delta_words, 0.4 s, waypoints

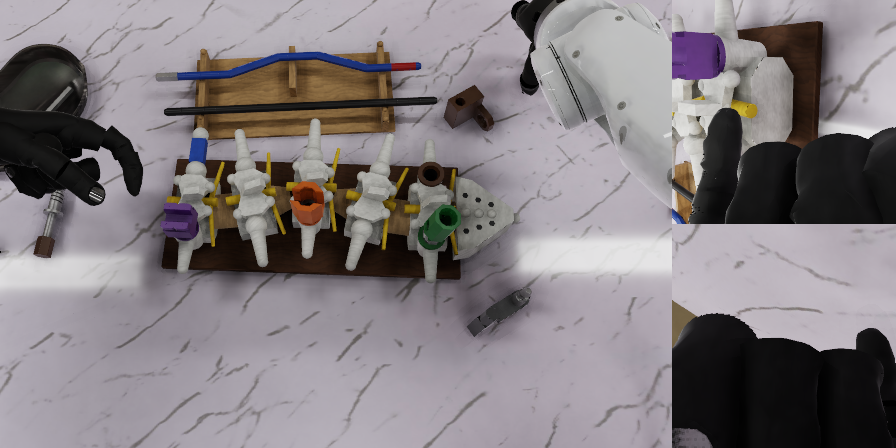R 241 658 460, 0 100 0, -28 0 -96, 50, tips -31 -106 212, -18 -171 208, -24 -125 103, -9 -127 94, 10 -120 89. L -241 588 255, 80 10 -59, 27 82 50, 43, tips -14 132 200, -7 180 194, -15 136 94, 0 135 82, 16 127 79. Camera 700, -2 93 36, 100 2 0

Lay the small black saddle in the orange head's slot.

R down 27 near 2 tipnear 1 open 4t500500500i500500500 L right 0 tipaway 0 open 2t500500500i500500500
